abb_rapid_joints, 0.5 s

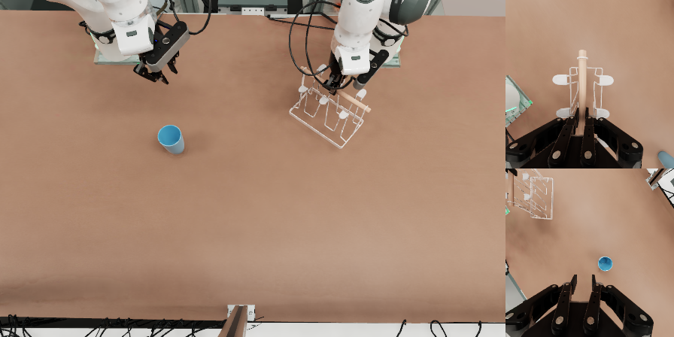R joints 32 -17 7 -127 7 116 -19, 367 -199 349, 2 12 -99, 82 -58 -5, 36. L joints 2 -25 -39 -146 -16 124 -76, 330 274 231, 3 6 -100, 76 -65 -2, 16. Camera 867 28 1039, -33 0 -95, -1 100 0
T_ROB_R: MoveAbsJ [31.5,-16.6,7.5,-127.3,6.9,115.8,-19.3], vmax, fine, tool0;
T_ROB_R: g_MoveTo 36.0;
T_ROB_L: MoveAbsJ [2.0,-25.0,-39.5,-146.2,-15.9,124.4,-76.3], vmax, fine, tool0;
T_ROB_L: g_MoveTo 15.7;

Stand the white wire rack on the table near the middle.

T_ROB_R: MoveAbsJ [40.5,-14.1,12.9,-135.1,12.4,134.1,-31.3], vmax, fine, tool0;
T_ROB_R: g_MoveTo 35.7;
T_ROB_L: MoveAbsJ [10.5,-9.9,-58.4,-135.2,-12.8,129.9,-119.7], vmax, fine, tool0;
T_ROB_L: g_MoveTo 0.4;
